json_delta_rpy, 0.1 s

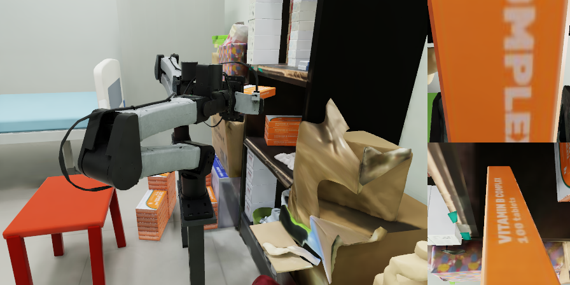R 181 -54 767, 74 68 -3, -2 -3 -100, 84. L 151 -10 764, 72 -70 -1, 0 -1 100, 20. Camera -61 -855 913, 17 93 -33, 98 -18 0

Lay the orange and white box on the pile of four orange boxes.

{"right": {"position": {"x": 0.6, "y": 0.6, "z": -1.1}, "grip": 0.61}, "left": {"grip": 0.00}}
